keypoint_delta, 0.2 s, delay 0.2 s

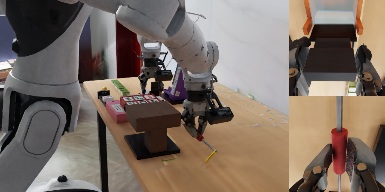R 160 396 836, 4 100 -4, -94 3 -34, 18. L 28 373 1204, 1 100 -2, -94 1 -33, 55. Camera 442, 0 31 95, 100 0 0

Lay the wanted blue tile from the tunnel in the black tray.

R500500500487500496513500505 L499510501497501497505501501
